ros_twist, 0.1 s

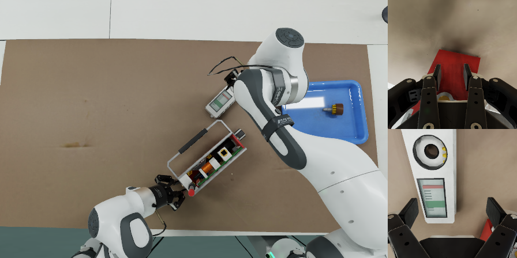R 653 -165 80, -15 18 -97, -72 -70 -2, 87. L 313 38 53, 16 -61 -78, 76 58 -30, 37. Camera 440 -9 867, 11 1 -99, 1 -100 0

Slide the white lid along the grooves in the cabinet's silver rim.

right_twist: {linear: {x: 0.045, y: 0.006, z: -0.010}, angular: {x: 0.03, y: -0.02, z: 0.00}}
right_gripper: {position: 0.088}
left_twist: {linear: {x: 0.000, y: 0.000, z: 0.000}, angular: {x: 0.00, y: 0.00, z: 0.00}}
left_gripper: {position: 0.036}
